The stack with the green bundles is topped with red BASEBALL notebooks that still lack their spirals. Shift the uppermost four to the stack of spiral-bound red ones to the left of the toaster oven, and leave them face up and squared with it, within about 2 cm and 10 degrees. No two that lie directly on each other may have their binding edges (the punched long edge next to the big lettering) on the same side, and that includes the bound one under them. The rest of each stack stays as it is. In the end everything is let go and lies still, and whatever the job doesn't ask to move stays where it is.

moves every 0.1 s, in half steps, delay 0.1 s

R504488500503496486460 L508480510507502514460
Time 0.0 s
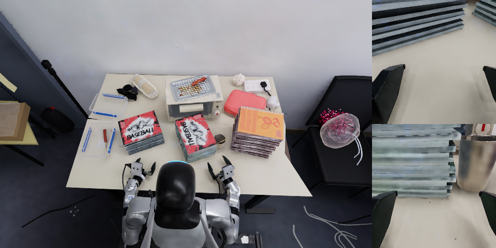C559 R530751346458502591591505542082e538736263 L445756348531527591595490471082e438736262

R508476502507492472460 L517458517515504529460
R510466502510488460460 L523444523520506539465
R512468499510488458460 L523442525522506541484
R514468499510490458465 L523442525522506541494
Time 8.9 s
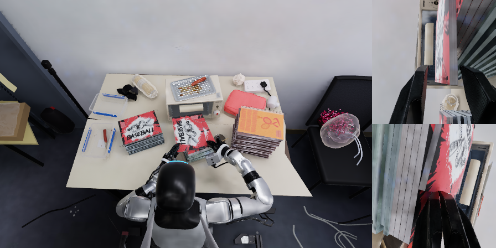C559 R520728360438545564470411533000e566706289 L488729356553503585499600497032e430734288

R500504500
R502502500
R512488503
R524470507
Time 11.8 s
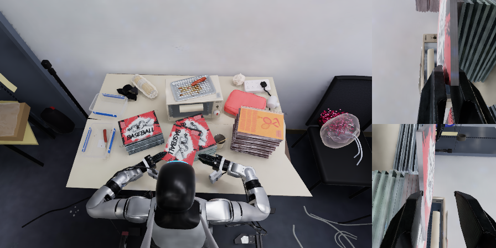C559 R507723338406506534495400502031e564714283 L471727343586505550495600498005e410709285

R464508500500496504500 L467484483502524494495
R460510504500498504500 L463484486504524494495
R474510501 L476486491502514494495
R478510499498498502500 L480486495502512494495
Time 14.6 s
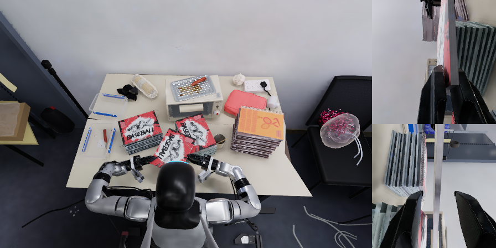C559 R496725340405501532499400501031e559721287 L462725337597502525498600499005e409705290

hold
L502502492498504500495
R500500500500496500500 L503502486500506500495
L505500484500508500495
R500502502500494500500 L505498482500510500495
R500502500500494500500 L505496484500510500495
R500502500500494500500 L505496484500510500495
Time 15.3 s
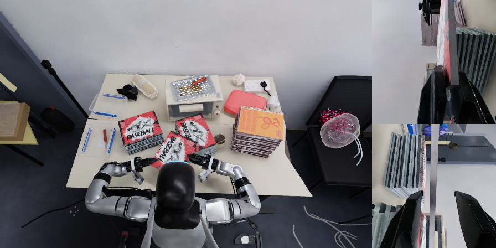C559 R496725340404500529500400500031e559721288 L463725334598503520498600498005e409705290

L504494490502506498495
L502496496
L500496500
hold
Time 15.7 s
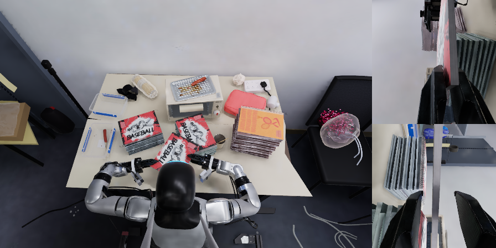C559 R496725340404500528500400501031e559721289 L463725333598502517498600499005e409705290

hold
hold
hold
hold
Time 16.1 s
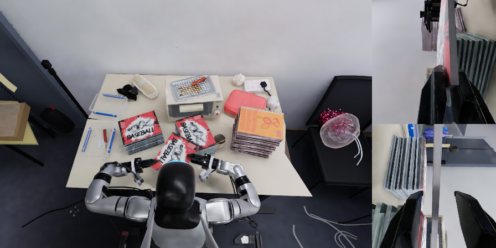C559 R496725340404500528500400500031e559721289 L463725333598502517498600499005e409705290

hold
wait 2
R500500500500500500468
R500500500500500500468
R500500500500500500483
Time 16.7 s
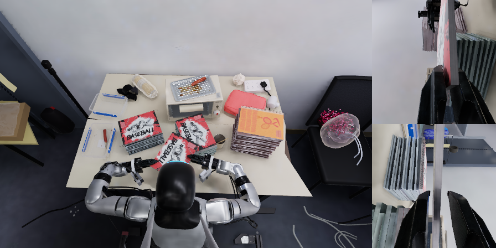C559 R496725340404500528500400500005e558721289 L463725333598501517499600499005e409705290

R500502500500500500495
R500502500500500500495
R500502500500500500495
hold
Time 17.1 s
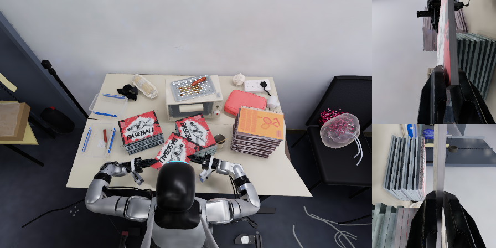C559 R496725340404500528500400500005e558721289 L463725333598501517499600499005e409705290

hold
L498502498500500502527
L496500498500500502527
L468500493500500502519
R500494500 L437504489
R500494500 L431508487
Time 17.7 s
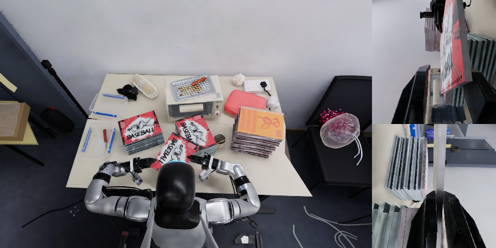C559 R496726340404501528499400500005e558721289 L459724332599500517500600501031e409704289

R477482515494510498495 L436514501496486502500
R453468528488522495495 L443520513496472502500
R453466528488522497495 L455516516498470502500
R449466530486524497495 L455510520502468500500
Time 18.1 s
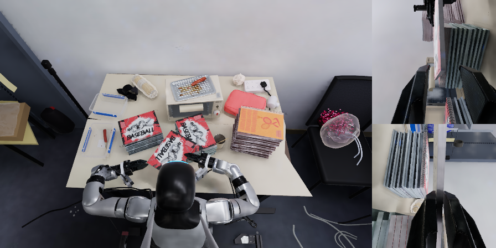C559 R489722344407506537496400506005e556723291 L449727333595501530500600498031e408703286

R445470534484526493495 L451512524502464500500
R451474528488522495495 L457512520502468502500
R451484530490524492495 L455512522502468502500
R444490537490524490495 L451514522502466502500
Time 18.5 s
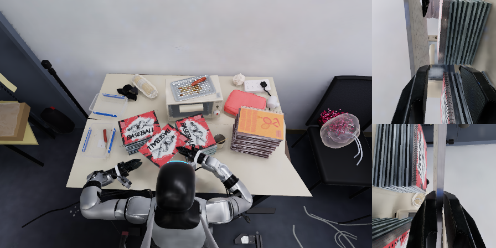C559 R482718349413511548496401515005e550726295 L443728335589500545500600499031e408703283

R447490534494522490495 L455514520500468500500
R450502538496522490495 L455516518500468500500
R446508540500524490495 L453516520500466500500
R444508543502524492495 L453516518500468500500
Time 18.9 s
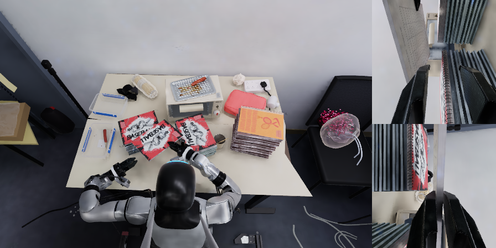C559 R471716355419515557496402519005e540728302 L435731339579500561501600500031e408703280

R446514544502524490495 L453516518500468500500
R442514547504524490495 L451518518498466502500
R440512545506522490495 L451518516498466502500
R442514549506522492495 L449518516498466500500
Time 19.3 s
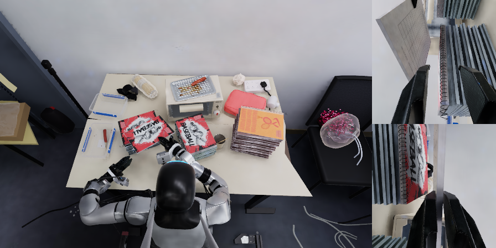C559 R460718362428518567495402521005e526728308 L428733342566499575501600501031e408705277

R446514546506522492495 L451518516498466500500
R450514542506520492495 L453518514498468500500
R469508529508514494495 L466514510498478502500
R477508523508512496495 L480508503498488502500
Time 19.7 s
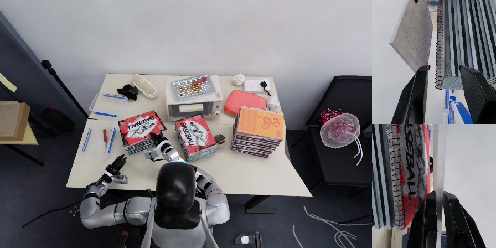C559 R451722369436521574494403522005e515725311 L421735345552498585501600501031e408707276

R477506519508510496495 L490508498496494502500
R471502517508508496495 L494506496e502506492
R477502515510506496495 L496506496
R483500513508504496495 L498506496
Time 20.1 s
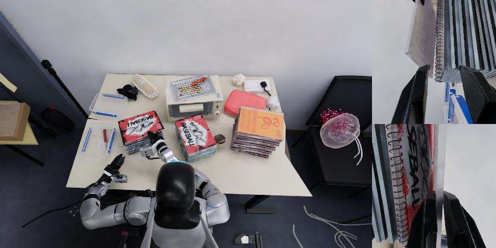C559 R448725373441521578495403522005e509723311 L419735345549498587501600502031e409708275

R484498509506504496495 L498508496
R484498507506502498495 L498506496
R482500507504502498495 L500506496
R482502507504502498495
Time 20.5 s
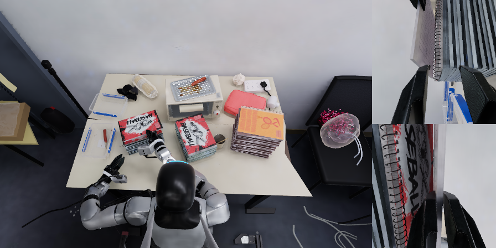C559 R446725375443519580495402520005e506721311 L419736345550500587500600500031e409708274

R484500503
R490498498
R492496494
R492496494
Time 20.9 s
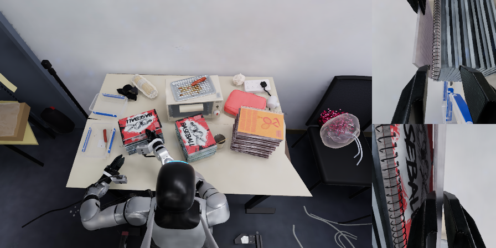C559 R445726376445519581495402519005e504720311 L419736345550500587500600500031e409708274

R492496494
R492496494
R492496494
R492496494
R494496496
R496496496
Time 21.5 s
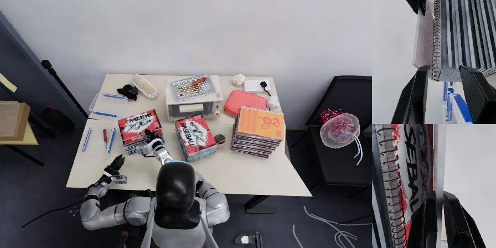C559 R444726375444519581494402519005e504720311 L419736345550500587500600500031e409708274

R496498498
hold
hold
hold
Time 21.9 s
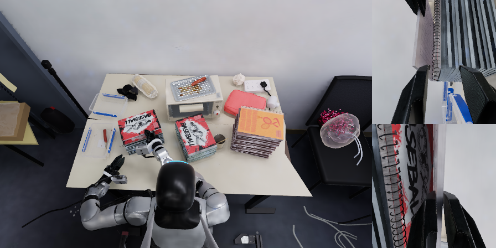C559 R444726375444519580494402519005e504720311 L419736345550500587500600500031e409708274

hold
R500506502488500495514
R500514502473500489513
R504520500465502488510
R510524498463504490500
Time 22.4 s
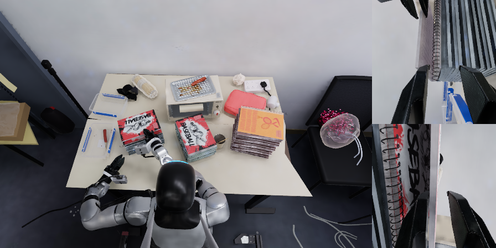C559 R443727375444531577488405529017e503719312 L419736345550500587500600500031e409708274

R515518485476504493500
R521512475488504499500
R521502467
R523498467
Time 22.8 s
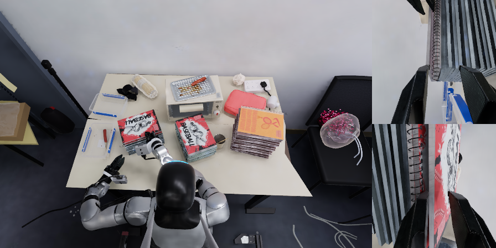C559 R446730371446541574486409540018e505719312 L419736345550500587500600500031e409708274

R539482468500506498500
R557470469498510494500
R569460471498514494500
R573464471498514496500
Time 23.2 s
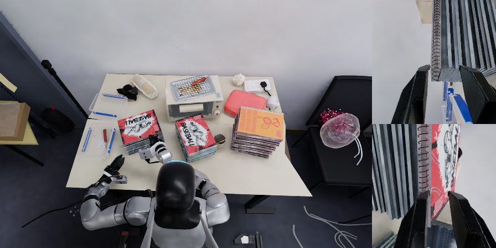C559 R454725365450543575484410540018e511722312 L419736345550500587500600500031e409708274

R577468475498514498500
R573472477498512498500
R575480485498508500500
R582488492500504502500
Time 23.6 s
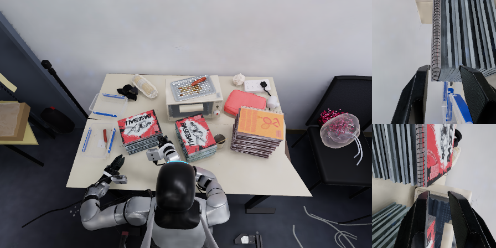C559 R466720361455544578484410541018e519723313 L419736345550500587500600500031e409708274

R582490498502502502500
R578490498504500504500 L530498505500510500500
R578496500502496504500 L558496509498520502500
R582498504504496504500 L579496512498526502500
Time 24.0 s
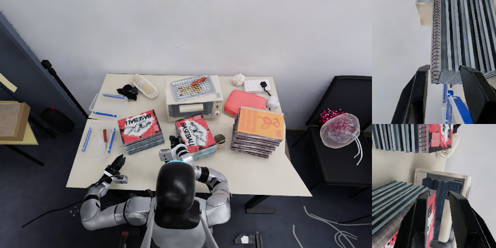C559 R481719361456542579484409539018e532724310 L424735345554500584500600500031e409708275

R580494504506494506500 L585500512498528504500
R580494506506494506500 L585498512498528504500
R580492506506496506500 L585500510496528504500
R580492506506496506500 L585500510496528502500
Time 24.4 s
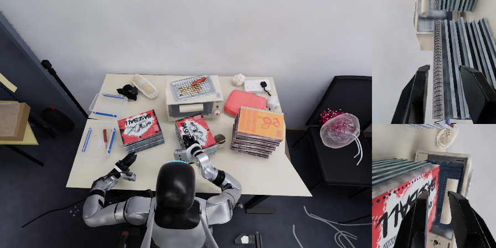C559 R496720362454539580483408535018e546724302 L438735348567502574498600499031e409710278

R582492506506494506500 L585500510496528502500
R582492506506494504500 L582502508496528502500
R584496508502494504500 L582502506496530502500
R586496506500492502500 L582500508496530502500
